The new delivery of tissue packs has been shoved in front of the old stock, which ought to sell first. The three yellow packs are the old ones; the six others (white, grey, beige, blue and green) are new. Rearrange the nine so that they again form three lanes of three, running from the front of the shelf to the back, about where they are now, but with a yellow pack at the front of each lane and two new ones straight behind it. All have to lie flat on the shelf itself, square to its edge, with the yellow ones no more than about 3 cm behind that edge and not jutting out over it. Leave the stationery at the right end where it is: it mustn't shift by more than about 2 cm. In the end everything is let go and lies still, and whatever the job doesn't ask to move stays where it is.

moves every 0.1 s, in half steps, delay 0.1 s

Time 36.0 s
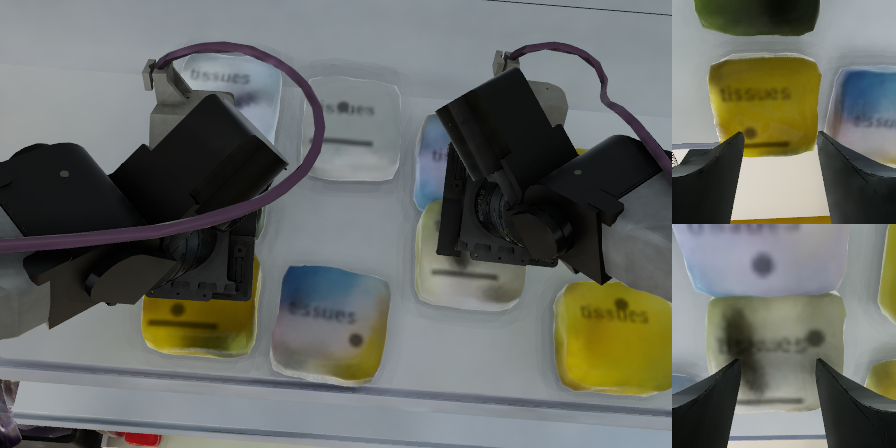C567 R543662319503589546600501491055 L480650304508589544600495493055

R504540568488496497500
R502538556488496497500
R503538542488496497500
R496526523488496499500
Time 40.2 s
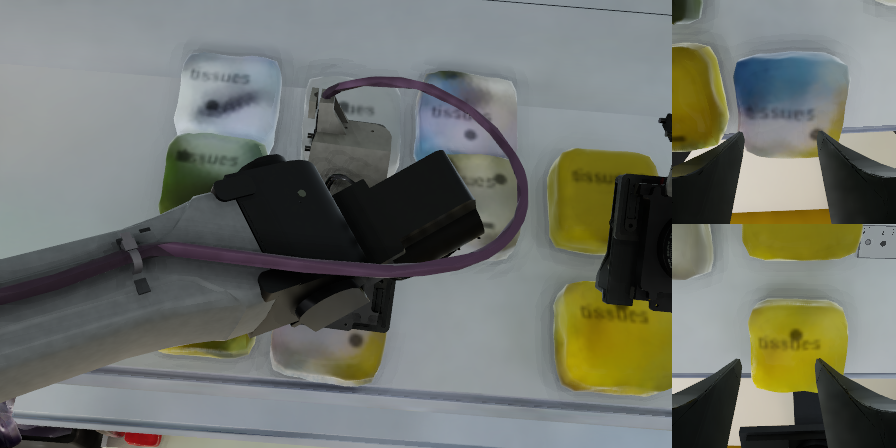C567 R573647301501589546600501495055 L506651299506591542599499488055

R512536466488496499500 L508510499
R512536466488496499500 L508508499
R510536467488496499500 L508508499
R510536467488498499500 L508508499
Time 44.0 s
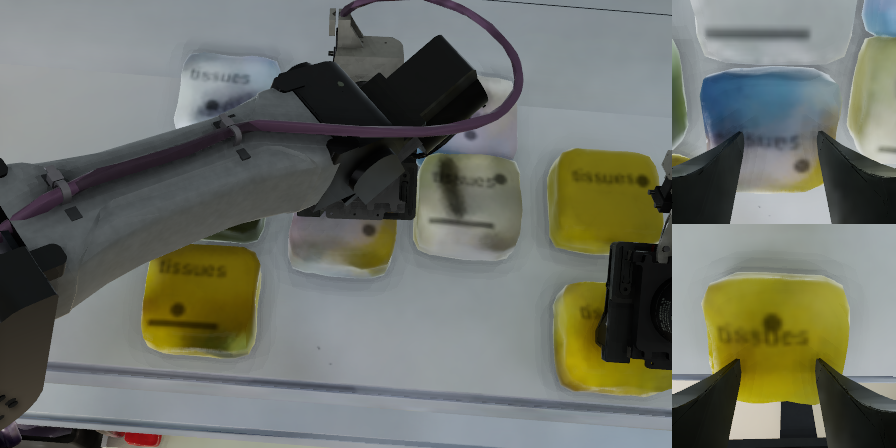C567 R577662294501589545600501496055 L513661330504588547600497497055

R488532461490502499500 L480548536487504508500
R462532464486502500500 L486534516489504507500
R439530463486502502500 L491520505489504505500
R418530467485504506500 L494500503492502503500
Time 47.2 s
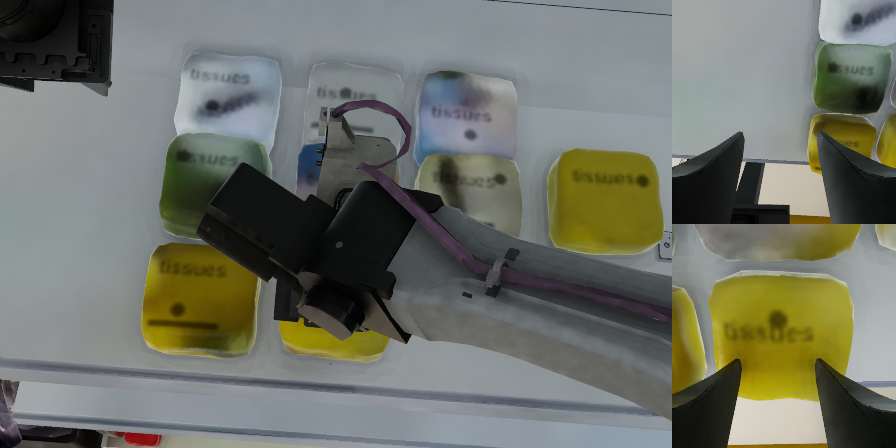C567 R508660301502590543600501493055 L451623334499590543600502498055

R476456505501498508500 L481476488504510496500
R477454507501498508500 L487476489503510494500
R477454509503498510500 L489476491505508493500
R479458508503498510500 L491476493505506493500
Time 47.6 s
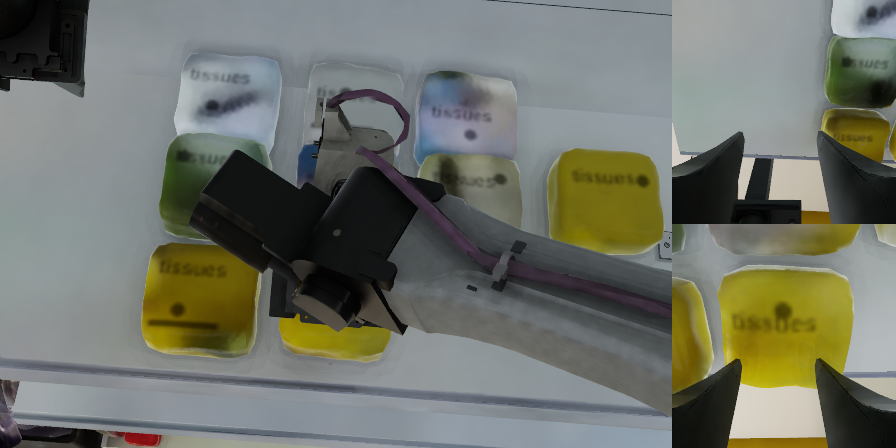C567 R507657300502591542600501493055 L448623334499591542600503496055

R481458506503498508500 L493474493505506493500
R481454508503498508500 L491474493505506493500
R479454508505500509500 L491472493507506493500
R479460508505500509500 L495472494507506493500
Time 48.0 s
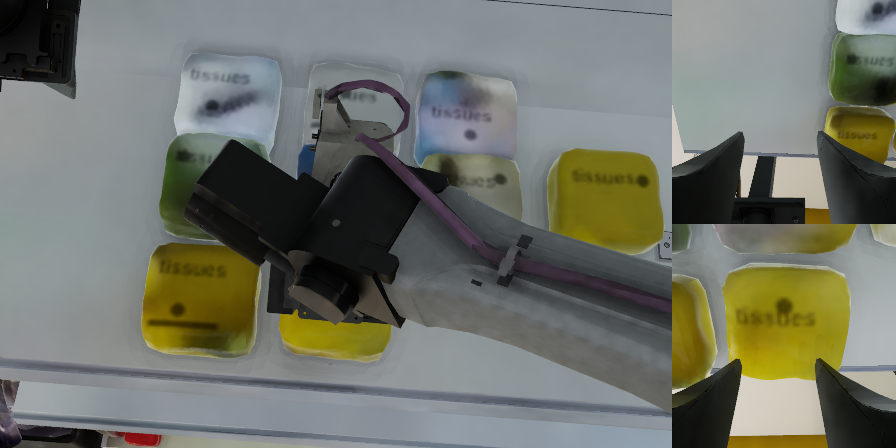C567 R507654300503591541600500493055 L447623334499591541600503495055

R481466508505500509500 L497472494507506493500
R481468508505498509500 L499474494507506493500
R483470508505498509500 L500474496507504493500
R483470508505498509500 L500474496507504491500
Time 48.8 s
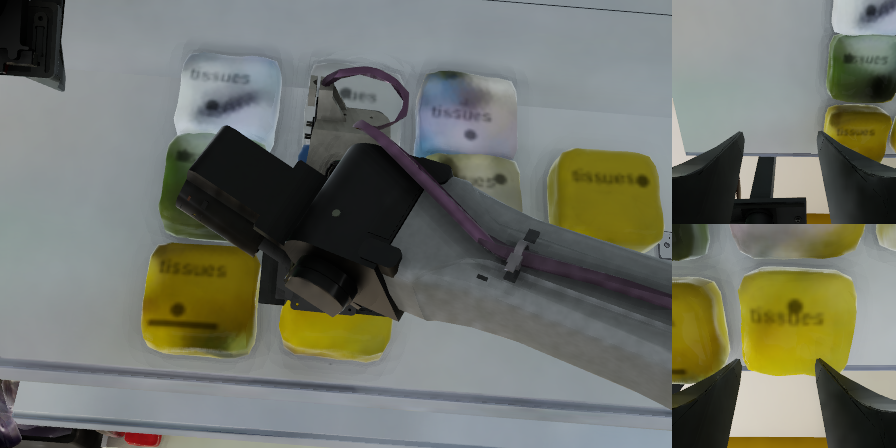C567 R505651302500590543600504493055 L446619333503589545600500493055

R500492498
hold
hold
hold
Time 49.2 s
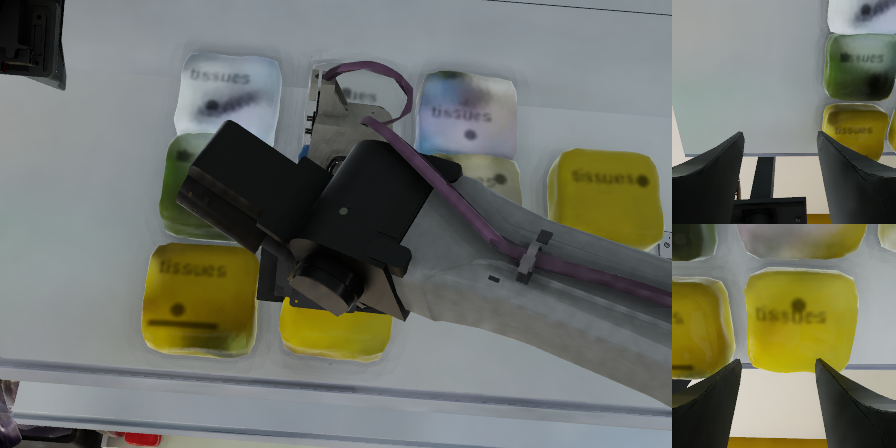C567 R505650301499590543600504494055 L446619333504590544600500492055

hold
hold
hold
hold
hold
hold
L500504500
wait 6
R511508507500500496500
R523514511501500490500
R528532513501500488500
R530548513501500488500
R531574511501502488500
R531594505501502490500
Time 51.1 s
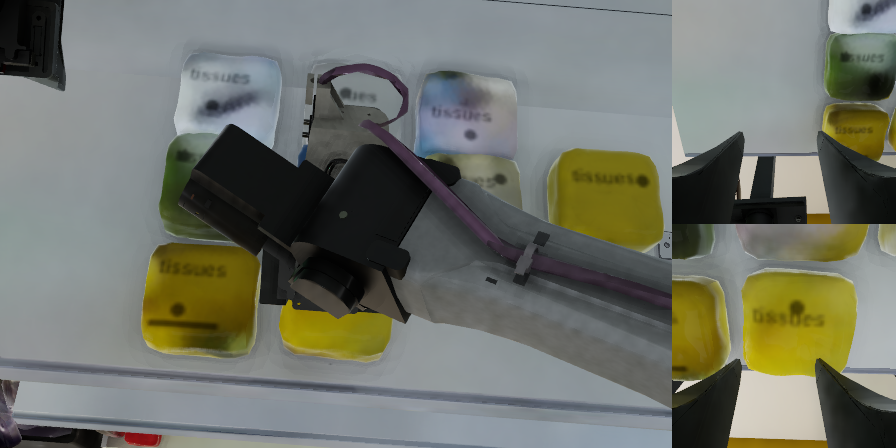C567 R505653302498590544600504496055 L446619333504590544600500492055

R536592494499502488500
R543586485496504486500
R536564478497504488500
R531548472495504491500
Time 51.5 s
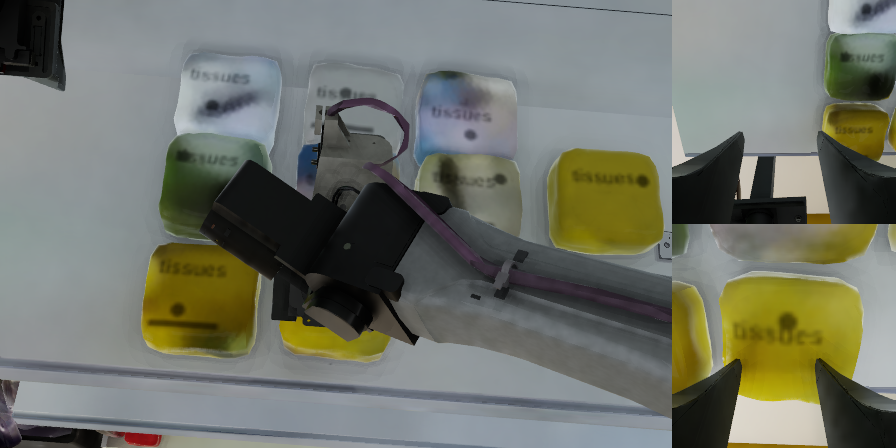C567 R507661301498590544600504496055 L446619333504590544600500492055

R530544464493504489500
R527542455491504489500
R517526468491504493500
R506512481492506497500
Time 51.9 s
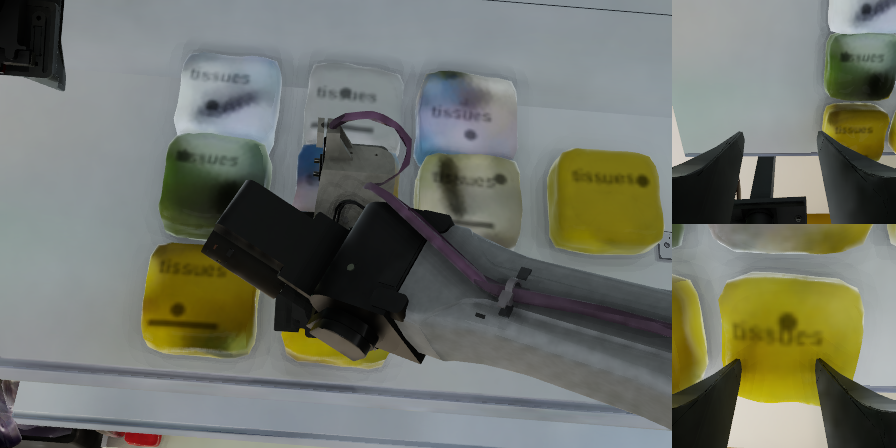C567 R507661299498589546600503497055 L446619333504590544600500492055

R499490494492506501500
R488470501495504507500
R487444506497504508500
R491424507499504506500
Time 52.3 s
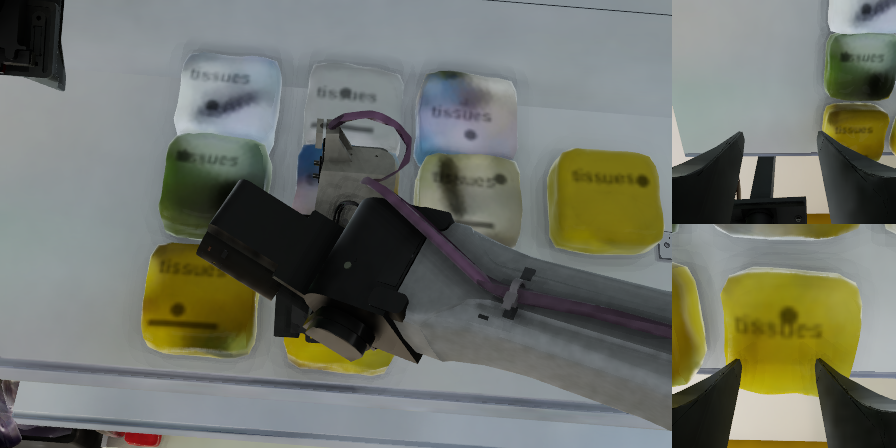C567 R508658297500590543600502497055 L446619333504590544600500492055

R493440507501504506500
R491466509503504508500
R499494506
R504504504
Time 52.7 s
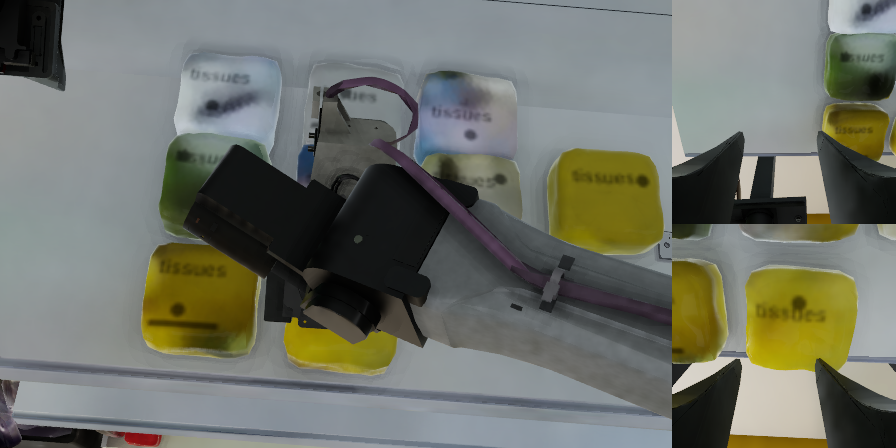C567 R506649298497590543600504497055 L446619333504590544600500492055

R502504504
R502504504
R502504502
R502504502
R502504502
R502504502
R502504502
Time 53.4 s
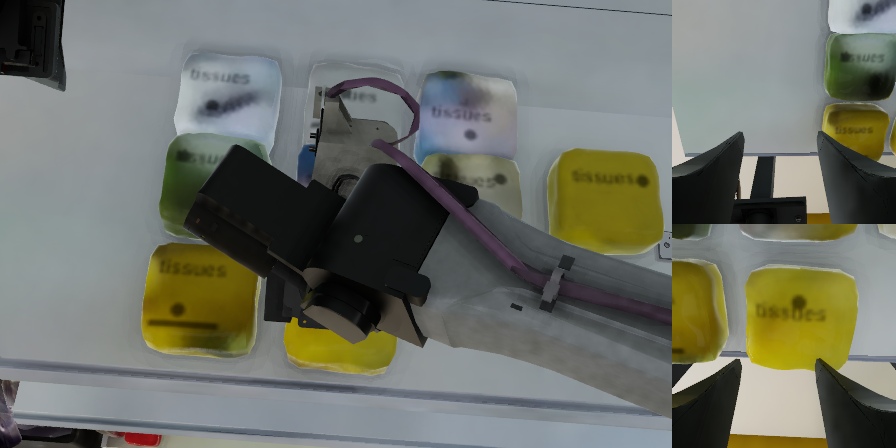C567 R506649298497590543600505496055 L446619333504590544600500492055

R502504502
R502504500
R502504500
R502504500
hold
R502504500
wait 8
R515500504502500498500
R527496511
R551486522506500497500
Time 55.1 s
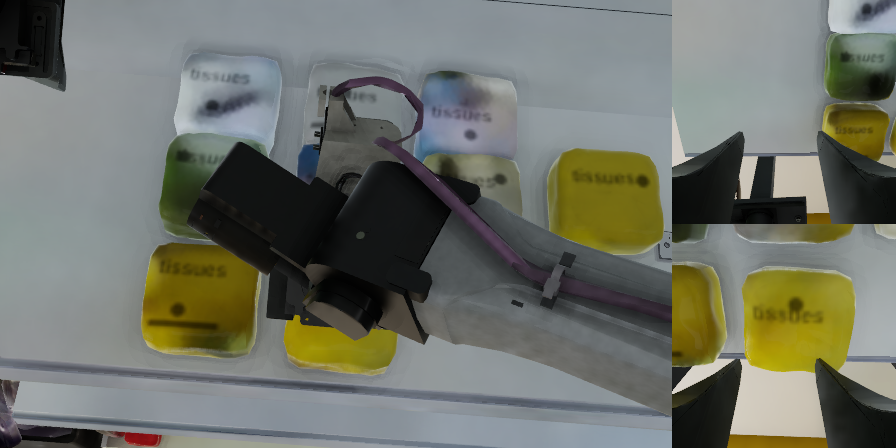C567 R507650298499591542600504494055 L446619333504590544600500492055

R566472531510498501500
R564462533514496502500
R568464535514494500500
R572472536514494498500
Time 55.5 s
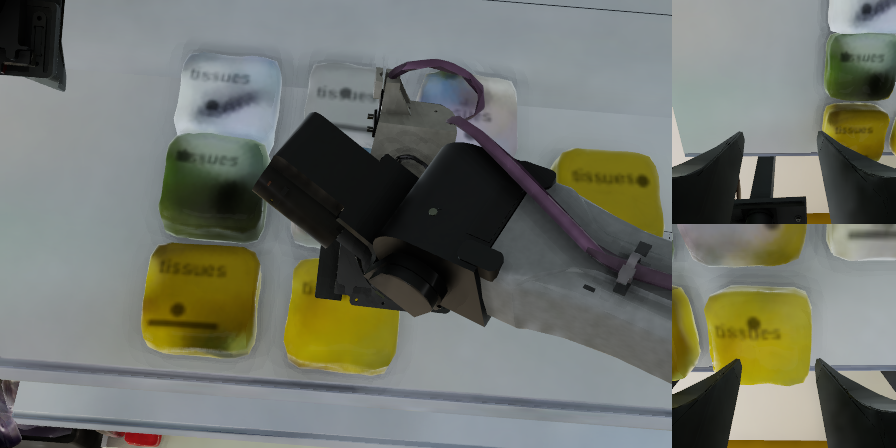C567 R518648303500589545600504492055 L446619333504590544600500492055

R577478538514494496500
R578478535515492494500
R578480535515492494500
R578482533513492494500
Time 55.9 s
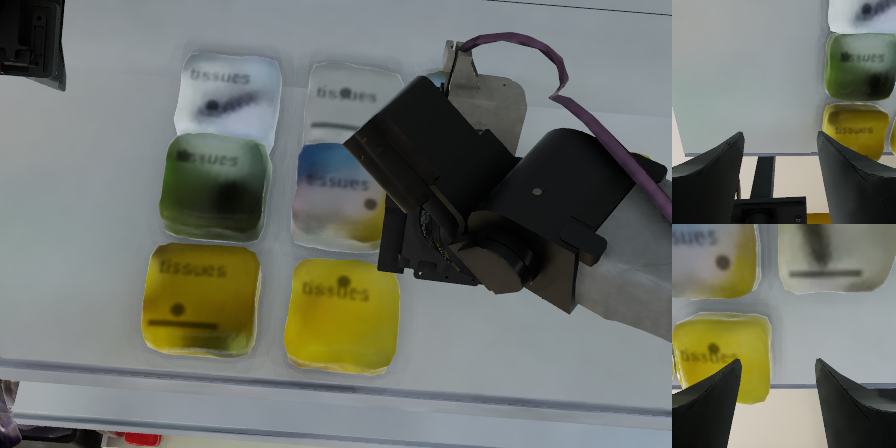C567 R531646309501587550600504491055 L446619333504590544600500492055

R578486535513492494500
R578490533511490495500
R574494530511488495500
R572496530509488495500
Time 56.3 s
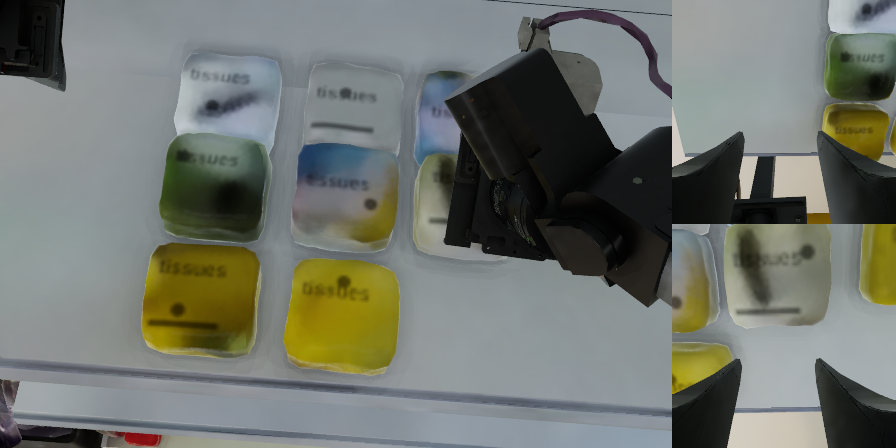C567 R545646316503583555599503490055 L446619333504590544600500492055

R572500530509488495500
R570502528509488495500
R569504526509488495500
R569506526509486495500
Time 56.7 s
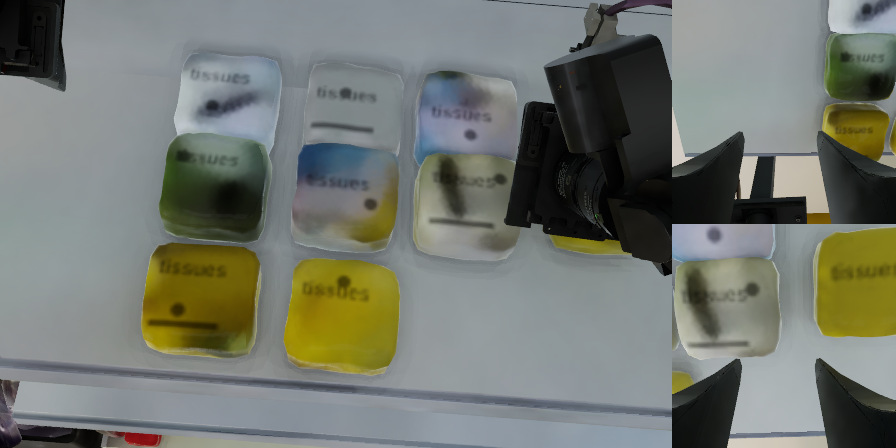C567 R559647322504580559599502490055 L446619333504590544600500492055

R567508527509486495500
R557510524509486495500
R544508519508486497500
R534506516506488497500
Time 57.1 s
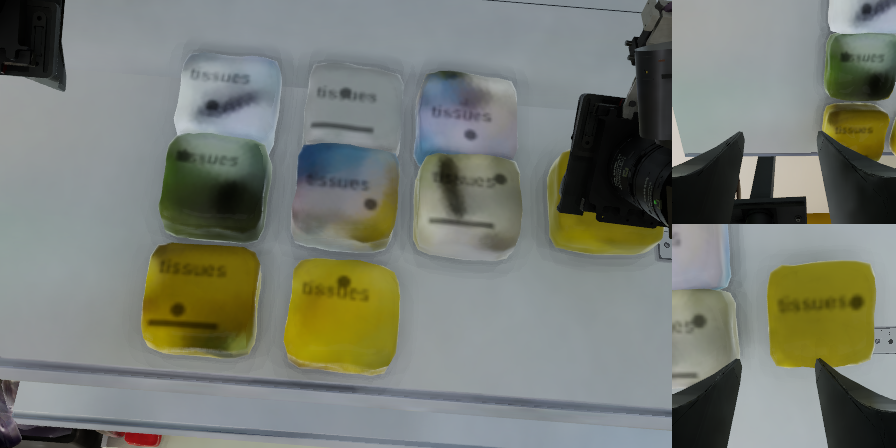C567 R570650327505578563600501491055 L446619333504590544600500492055

R528504515506488497500
R519502512506488499500
R515504508504490500500
R509504507504492500500
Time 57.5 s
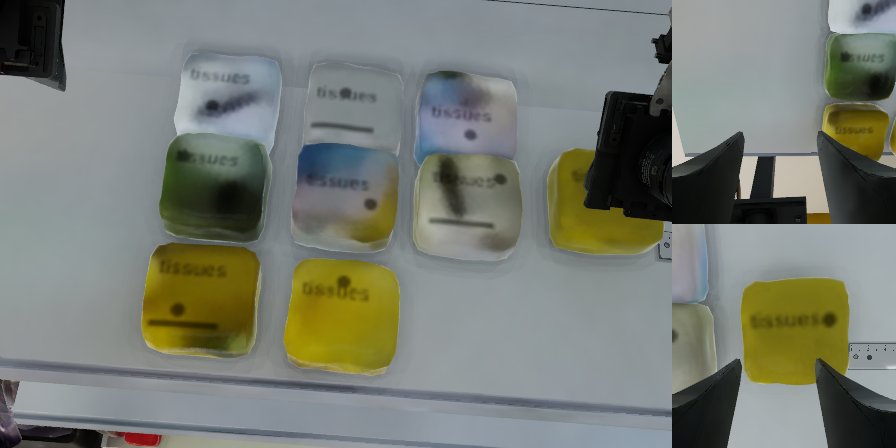C567 R576651329505576565600500493055 L446619333504590544600500492055

R507504509504492500500
R509506507502492500500
R509506507502494500500
R509508507502494500500
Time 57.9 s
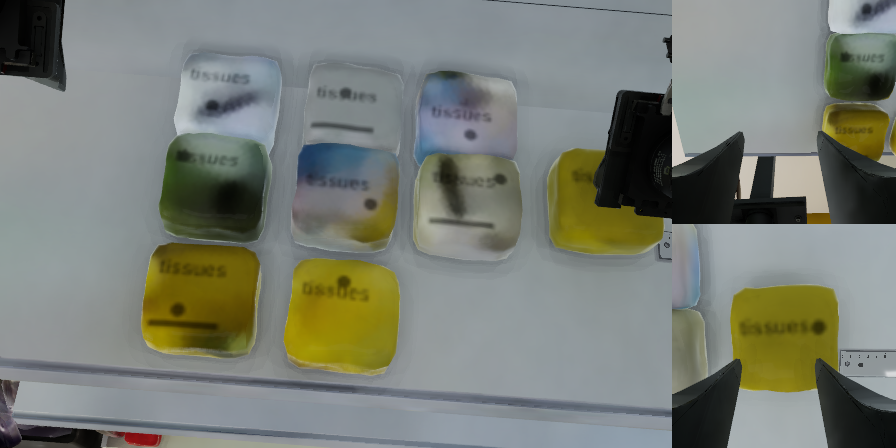C567 R578651330504575566600500493055 L446619333504590544600500492055

R503508506500494500500
R498506502500494500500
R494504503500494500500
R494502503
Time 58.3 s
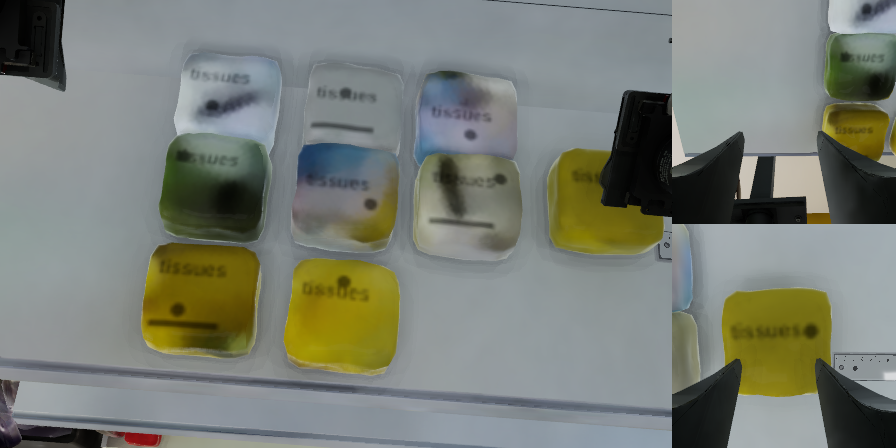C567 R579652331504575566600500494055 L446619333504590544600500492055

R494502503
R494502503
R496504500
R498504500
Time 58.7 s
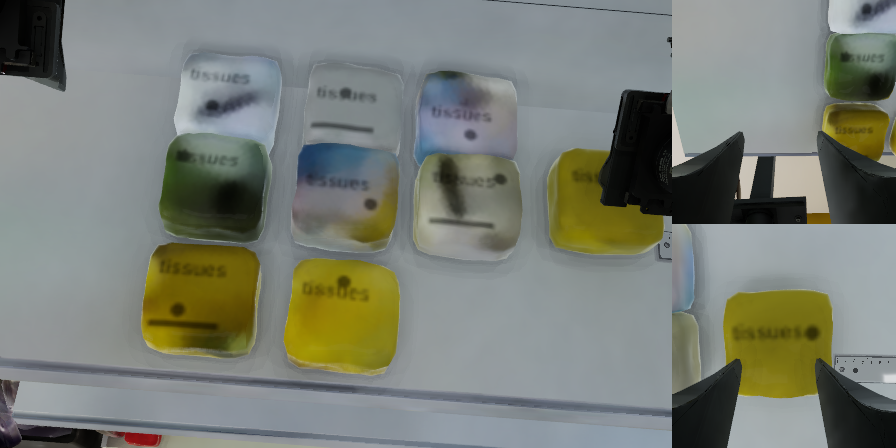C567 R579652331503574567600500495055 L446619333504590544600500492055

R498502500
hold
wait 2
R500518504502500500500
R499538506504498500500
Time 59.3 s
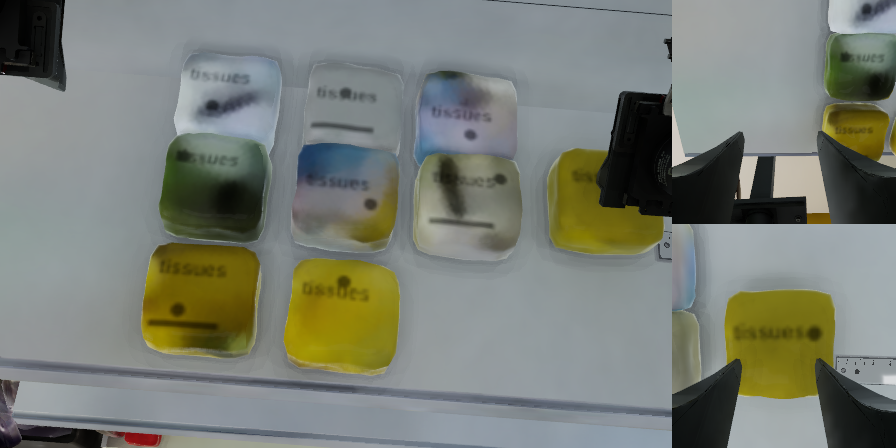C567 R579652332503573568600500496055 L446619333504590544600500492055

R499558494
R502568482
R501556472
R502548466
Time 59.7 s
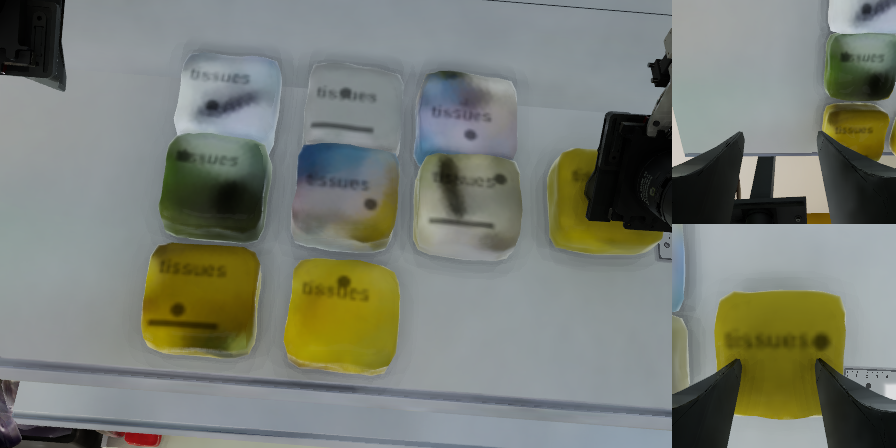C567 R579660332502571571600500497055 L446619333504590544600500492055

R501544454488500499500
R500542444480500498500
R497542418468500500500
R496542396458502501500
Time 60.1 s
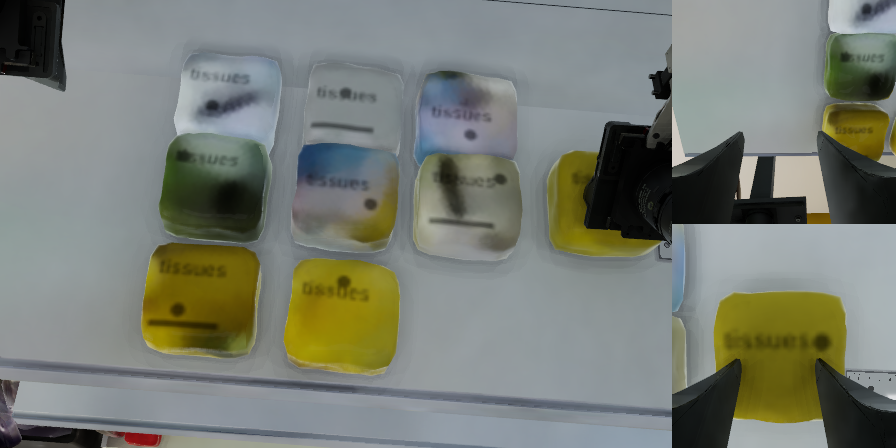C567 R579661329502570571600500497055 L446619333504590544600500492055

R493544382456502501500
R490546378458504503500
R491544382462504502500
R492546378464506502500
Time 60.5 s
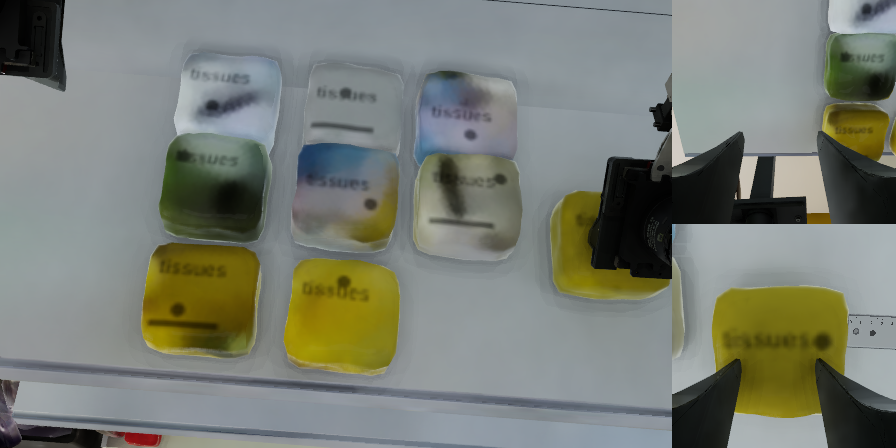C567 R578661315501579561600500497055 L446619333504590544600500492055

R492546376464506502500
R495544384466508502500
R493544388466508502500
R494540392468508502500
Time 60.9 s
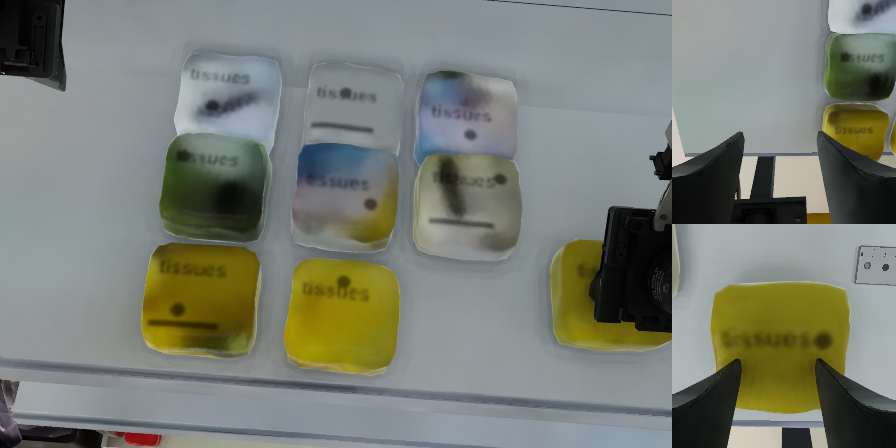C567 R577661303502584555600501496055 L446619333504590544600500492055

R485538399470508501500
R476538408472508501500
R464538428476508501500
R455536443478508502500
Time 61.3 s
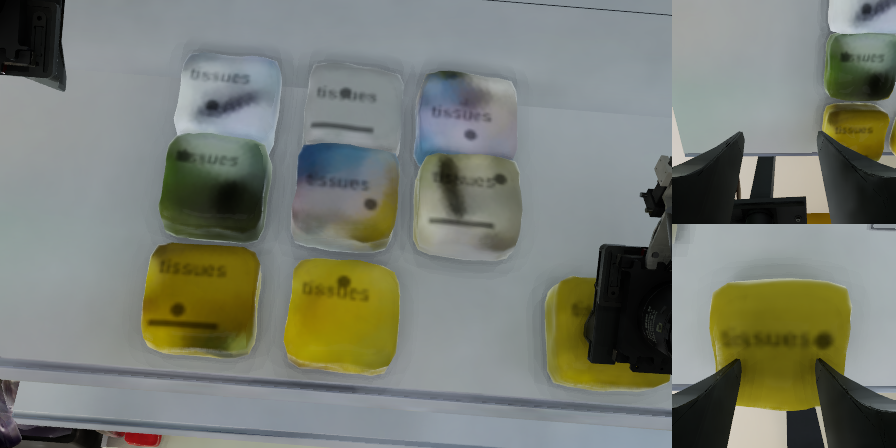C567 R573661294502586550600500497055 L446619333504590544600500492055

R439534459480510502500
R426532472480510502500
R441532472480510504500
R439534475481512506500
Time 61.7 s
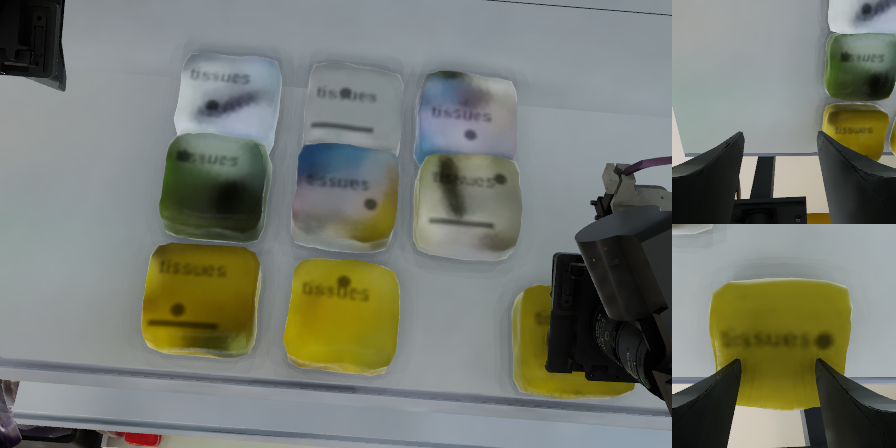C567 R563662294505587549600497496055 L446619333504590544600500492055

R427534478481510508500
R419534481481506508500
R415534481481506508500
R411534482481506508500
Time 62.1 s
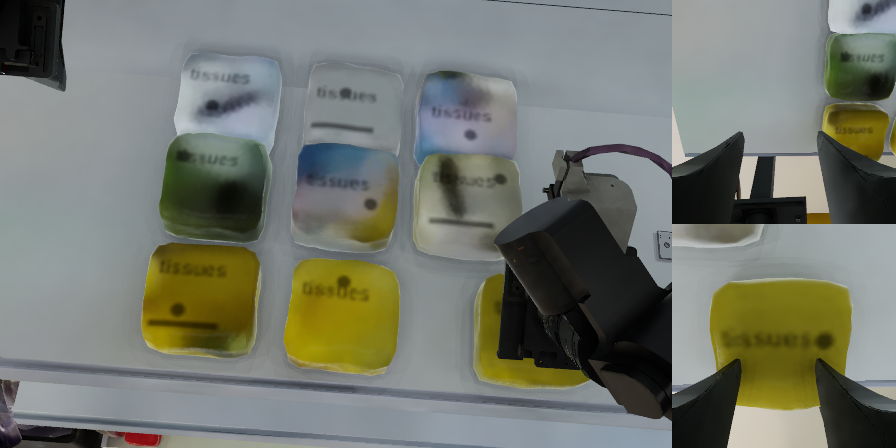C567 R554661296506587550600496495055 L446619333504590544600500492055

R423534480481506508500
R441534474481506508500
R454520483483504510500
R455504493485502514500
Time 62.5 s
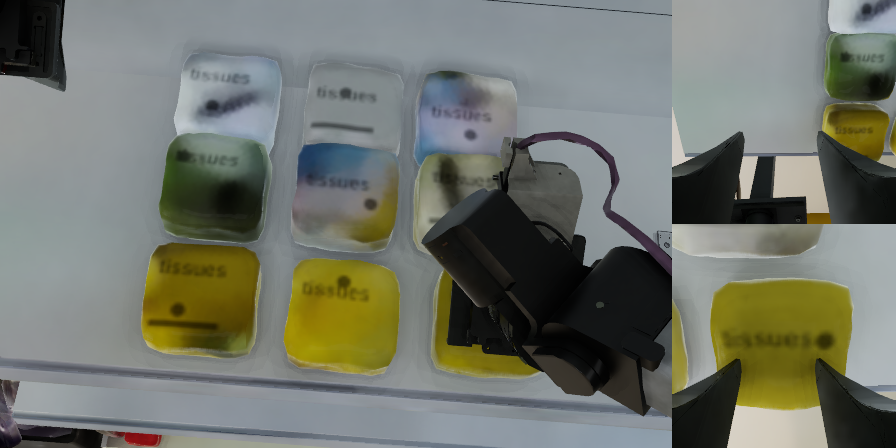C567 R544662298506587549600498493055 L446619333504590544600500492055

R454482501488500517500
R454462503492500521500
R464434502496500519500
R474410505500502514500
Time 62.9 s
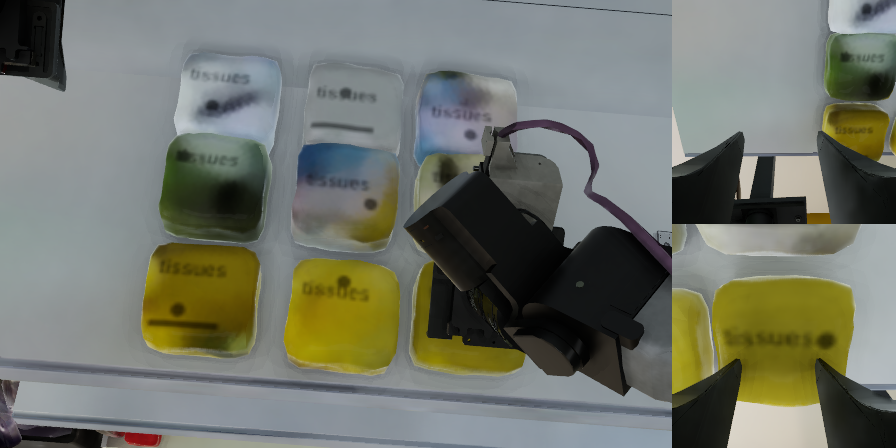C567 R540660298501589545600502495055 L446619333504590544600500492055

R479422510505504511500
R482442516509504511500
R489464509507504507500
R493470507505504506500
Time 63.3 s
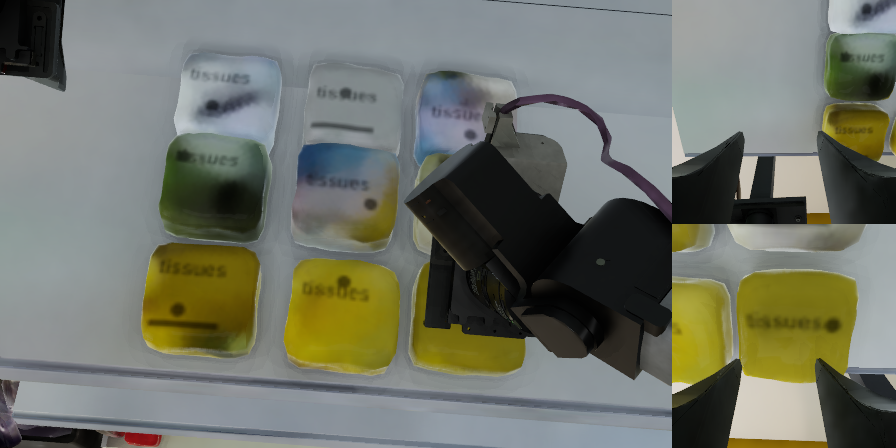C567 R538653298498590543600504495055 L446619333504590544600500492055

R491470509507504505500
R491470511507504507500
R493476509507504505500
R498484504504504504500
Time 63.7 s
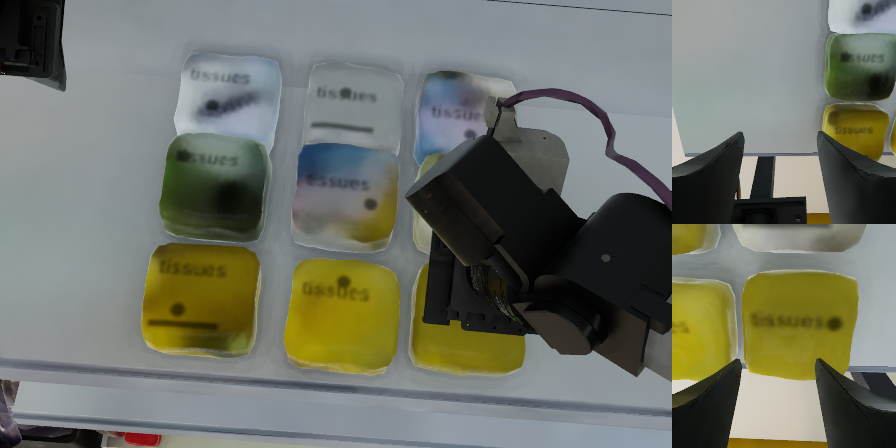C567 R537651299497590544600507494055 L446619333504590544600500492055

R500492502
R502496504
R502498504
hold
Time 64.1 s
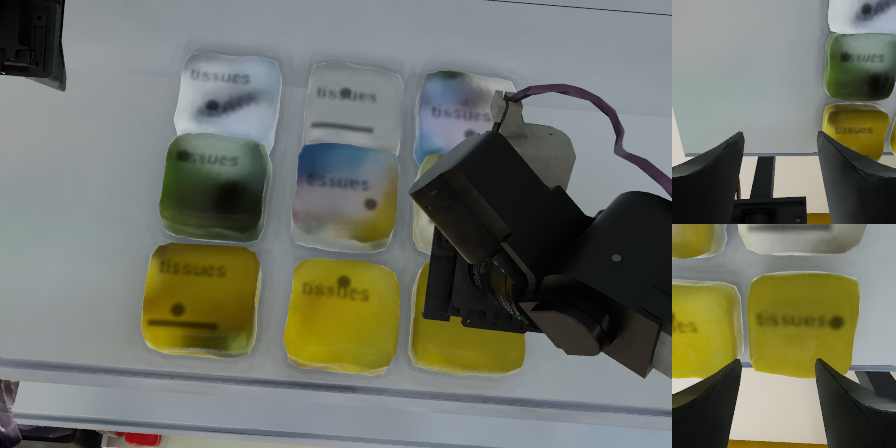C567 R536650299496589545599508493055 L446619333504590544600500492055

hold
hold
R512492501500500498532 L500500500500500500532
R525482503500498498532 L500500500500500500532
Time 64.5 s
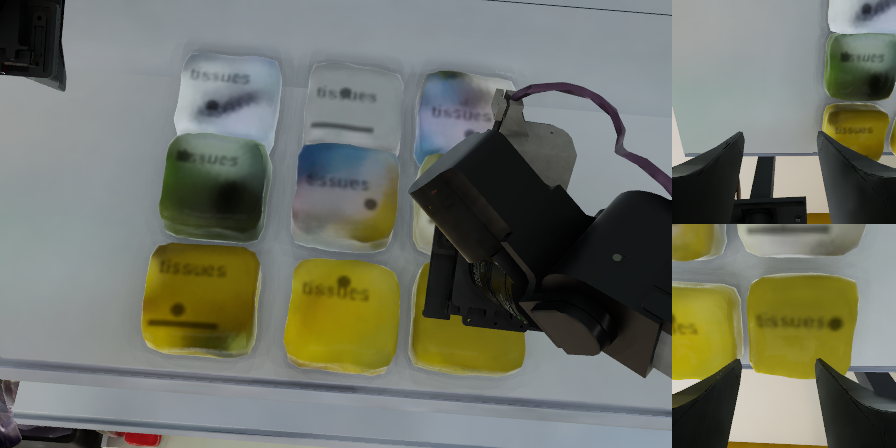C567 R537649299497589545600507493068 L446619333504590544600500492067

R543464507500498498518 L500500500500500500519
R556450512
R553452510500494498500
R551452508500490498500
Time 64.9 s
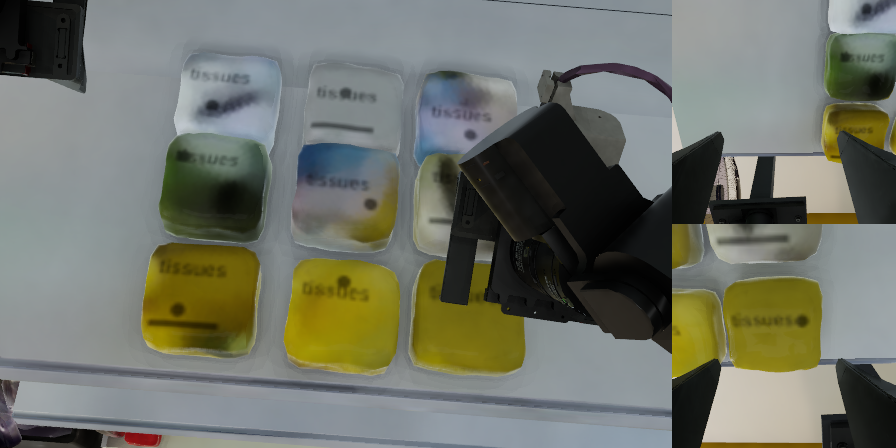C567 R546642301500589546599506489086 L446619333504590544600500492086

R555454506498488496500
R557452508496488496500
R555450508498486496500
R555450508496486496500
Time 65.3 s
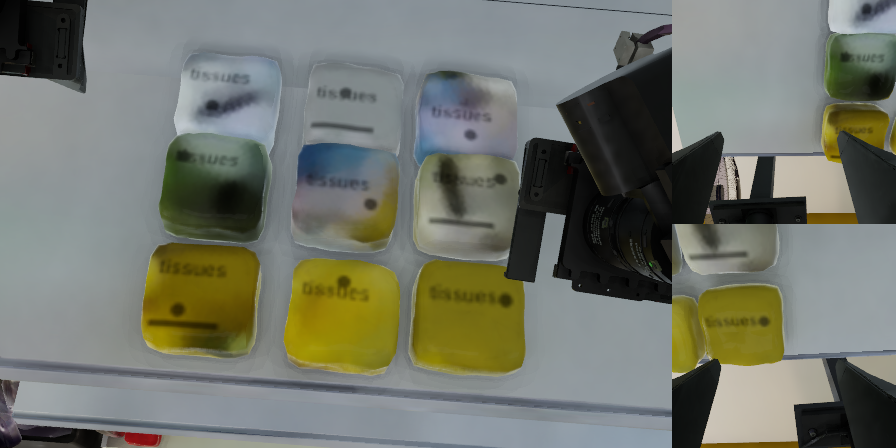C567 R557633302503589546599503488086 L446619333504590544600500492086

R555452506496486498500
R549456509498486498500
R539464506498484498500
R531470505498484500500
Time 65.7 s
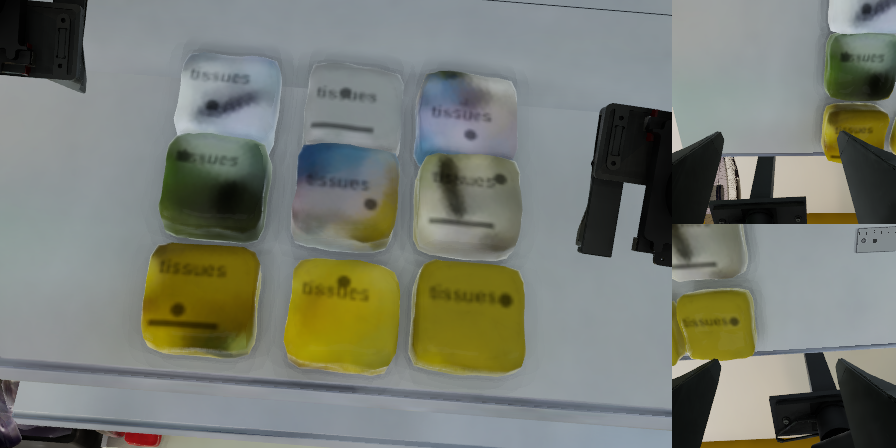C567 R566626304505589545599501488086 L446619333504590544600500492086

R523478504496486500500
R516484502496486500500
R510488503496488500500
R508494503496490502500
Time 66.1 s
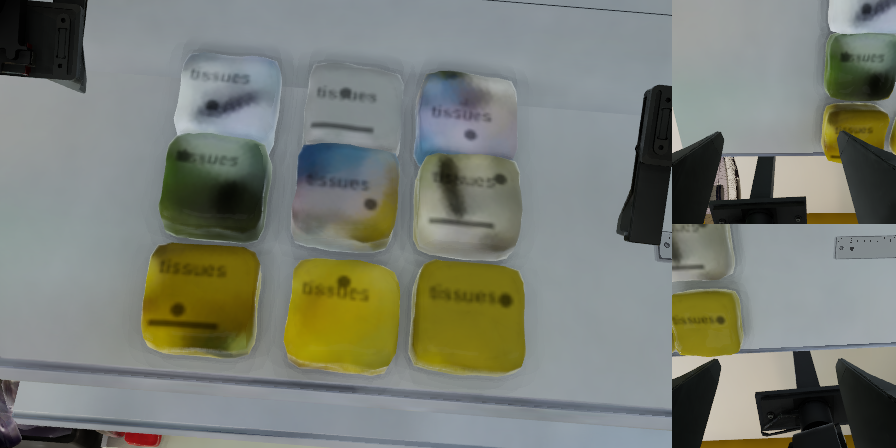C567 R572621304505589545600499491086 L446619333504590544600500492086

R506496503496490502500
R504498504494490503500
R504496504494490503500
R505496506494492503500
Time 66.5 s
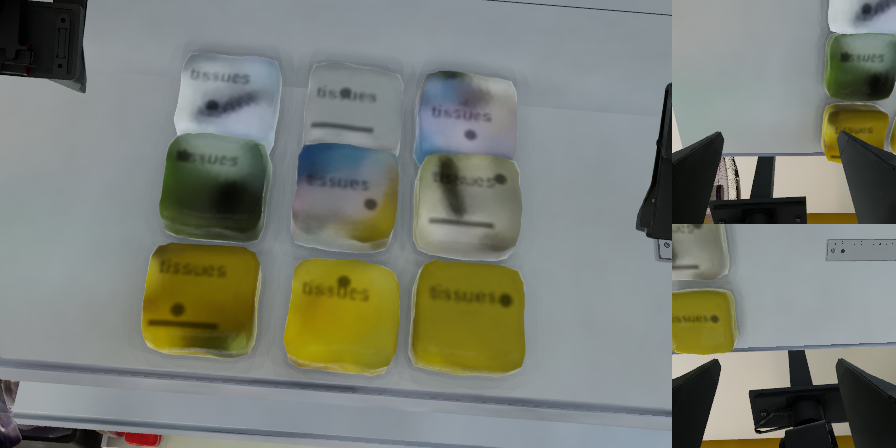C567 R575618304504589546600499492086 L446619333504590544600500492086

R500502504494492503500
R494508505494492503500
R492510503494492503500
R492510503494494503500
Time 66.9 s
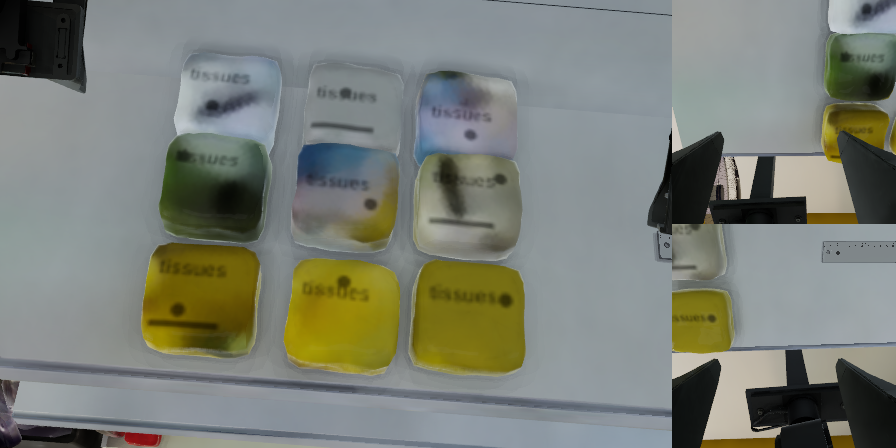C567 R575617305504589546600499492086 L446619333504590544600500492086

R492510503494494503500
R492510503494494503500
R494508501496494502500
R496504500
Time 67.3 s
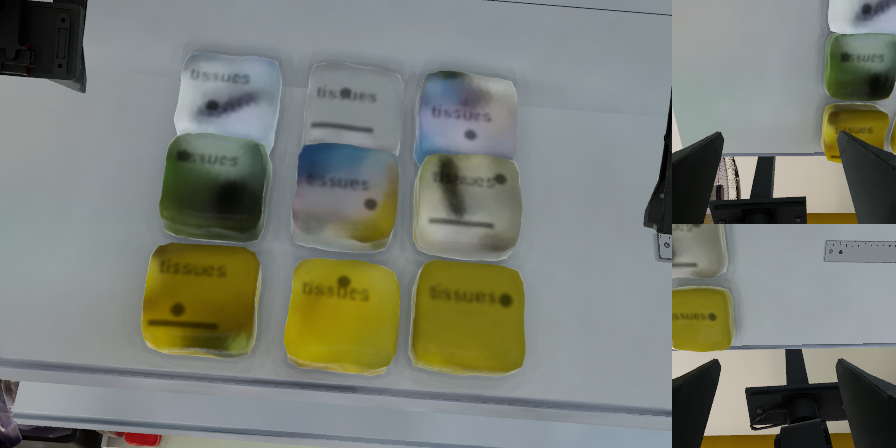C567 R575618305503590544600499494086 L446619333504590544600500492086

hold
hold
hold
hold
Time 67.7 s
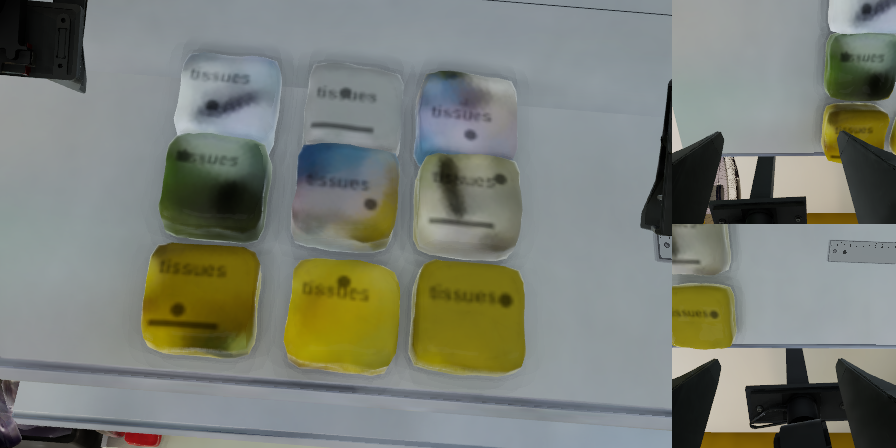C567 R574618305502590544600500496086 L446619333504590544600500492086

hold
hold
hold
hold
